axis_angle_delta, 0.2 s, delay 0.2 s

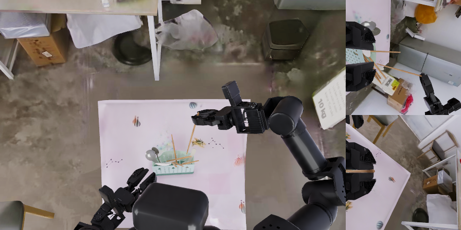R 480 -85 371, 33 71 -62, 68 -64 -36, 5. L 297 100 247, 78 -60 -20, -51 -78 37, 25. Camera 0 -6 1359, 44 1 -90, 0 -100 -1

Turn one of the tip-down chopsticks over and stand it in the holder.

right position: -0.5 -0.3 5.4; rotation: 0.75 0.29 -0.59 7.1; gripper: 0.0
left position: 0.1 0.1 1.2; rotation: -0.90 0.29 0.32 7.7; gripper: 2.6
